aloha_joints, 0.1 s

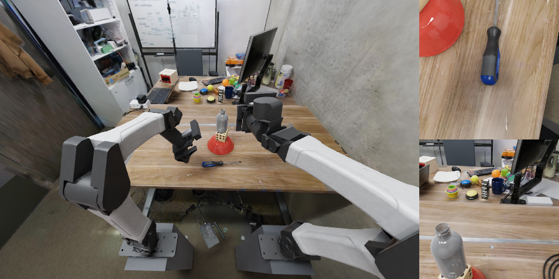R joints 27 74 61 -5 22 6, 390 -118 267, 96 6 -28, 7 -100 1, 60. L joints -11 97 78 -60 26 63, 318 149 119, 10 -46 -88, -97 -23 1, 59. Camera -58 22 632, 69 2 -73, 2 -100 -1
[-0.191, 1.685, 1.359, -1.039, 0.450, 1.093, 0.79, 0.477, 1.289, 1.072, -0.094, 0.390, 0.109, 0.81]

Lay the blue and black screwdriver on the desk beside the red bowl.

[-0.199, 1.682, 1.368, -1.048, 0.469, 1.093, 0.79, 0.476, 1.285, 1.070, -0.095, 0.389, 0.107, 0.80]
